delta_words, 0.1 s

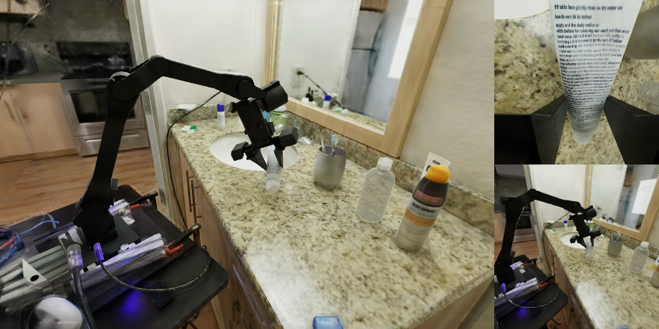R 80 317 609, 42 91 -3, 87 -41 -28, 36. Camera 392, 1 46 89, 100 -2 0

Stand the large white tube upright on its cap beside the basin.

R right 6 up 12 near 11 tipaway 11 cw 8 tipright 7 close 36
